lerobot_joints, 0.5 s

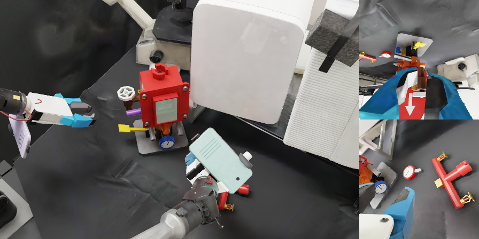R joints -8 69 -43 51 36 108, 367 -188 145, 69 31 -66, -7 -87 -49, 50. L joints -5 59 -59 -16 58 -20, 315 141 194, 65 -31 -69, 44 90 1, 18. Camera -191 -482 1119, 53 34 -78, 54 -84 0
{"right_j1.pos": -7.9, "right_j2.pos": 69.0, "right_j3.pos": -42.6, "right_j4.pos": 51.2, "right_j5.pos": 36.4, "right_j6.pos": 107.6, "right_grip.pos": 37, "left_j1.pos": -5.3, "left_j2.pos": 59.3, "left_j3.pos": -59.3, "left_j4.pos": -16.1, "left_j5.pos": 57.7, "left_j6.pos": -19.6, "left_grip.pos": 13}

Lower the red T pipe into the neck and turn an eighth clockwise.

{"right_j1.pos": -11.0, "right_j2.pos": 74.1, "right_j3.pos": -44.7, "right_j4.pos": 37.5, "right_j5.pos": 35.0, "right_j6.pos": 139.4, "right_grip.pos": 25, "left_j1.pos": -5.3, "left_j2.pos": 59.3, "left_j3.pos": -59.3, "left_j4.pos": -16.1, "left_j5.pos": 57.7, "left_j6.pos": -19.6, "left_grip.pos": 13}
